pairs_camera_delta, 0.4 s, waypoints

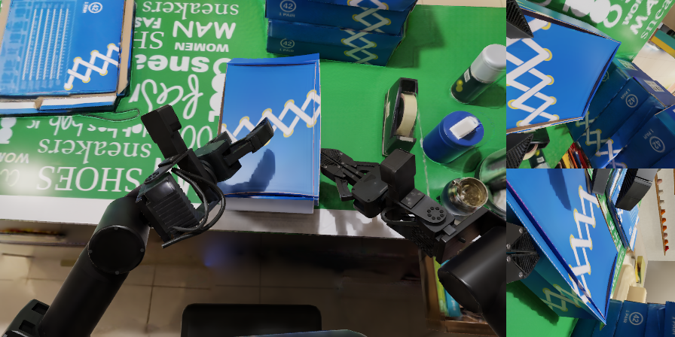R 140 -25 730, -58 -49 65, 76 -61 22, 0. L -3 -82 707, 49 -54 69, 74 -16 -65, 103. Camera 797, 0 -34 -94

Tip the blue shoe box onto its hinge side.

R: position x=-22 y=-9 z=-22 rotation rx=+0.0 ry=-0.1 rz=-0.5 | L: position x=-13 y=+3 z=+4 rotation rx=-0.6 ry=-0.2 rz=+0.5
